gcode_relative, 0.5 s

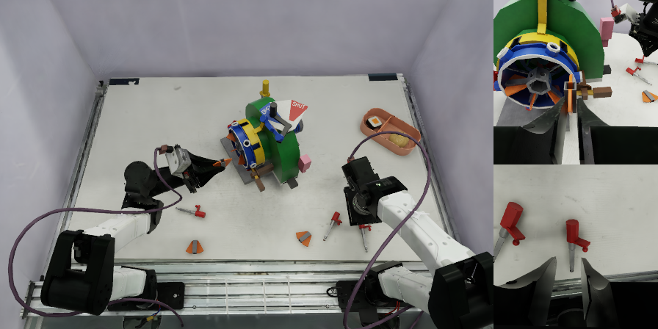R 185 -284 67, 30 -18 -94, 3 -98 20, 28. L 282 105 211, 35 -93 10, -93 -36 -6, 11. Camera -165 18 971, 51 2 -86, -1 -100 -2

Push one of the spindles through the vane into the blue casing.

T1 G91 G1 X0.6 Y0.2 Z-0.2 A-0.1 B0.2 C-0.2 S27.0
T2 G91 G1 X43.9 Y17.4 Z-1.6 A-9.3 B17.4 C2.7 S0.0
